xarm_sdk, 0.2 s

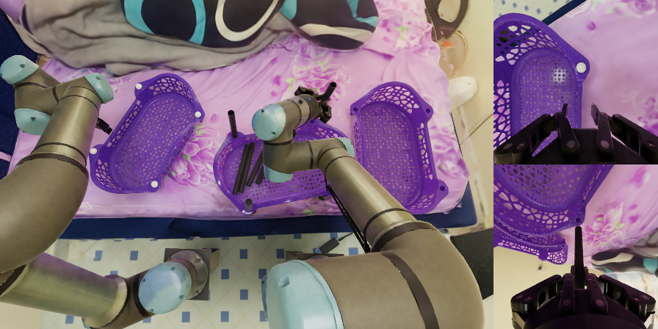R 552 -204 250, 56 -60 -57, 74 68 0, 19. L 494 565 119, -6 -11 -99, 42 90 -13, 50. Camera 149 14 933, 26 2 -96, 3 -100 -1
right.set_servo_cartesian([551.8, -204.0, 250.2, 179.9, 55.0, 132.5])
right.set_gripper_position(188)
left.set_servo_cartesian([494.3, 564.9, 118.6, -172.8, -0.4, 155.0])
left.set_gripper_position(489)

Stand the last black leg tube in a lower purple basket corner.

right.set_servo_cartesian([552.1, -203.5, 240.2, 179.7, 55.1, 132.4])
right.set_gripper_position(0)
left.set_servo_cartesian([494.2, 564.8, 118.7, -172.7, -0.5, 155.0])
left.set_gripper_position(484)
